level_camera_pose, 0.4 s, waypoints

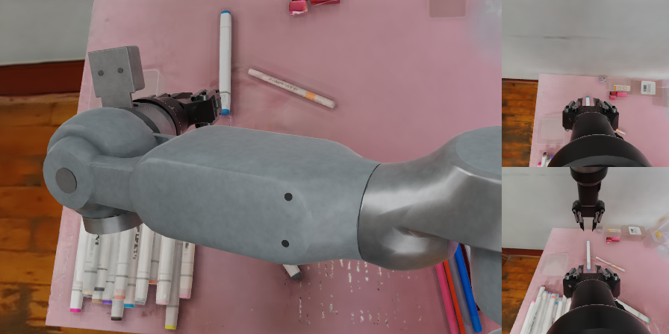R -282 760 332, 1 84 54, 100 0 -2, 36. L -283 764 493, 1 99 16, 100 0 -3, 35. Camera 855, -27 92 28, 96 28 0
R429690333501584554600500498036 L429691373501599516600500497035

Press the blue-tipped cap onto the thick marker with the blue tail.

done
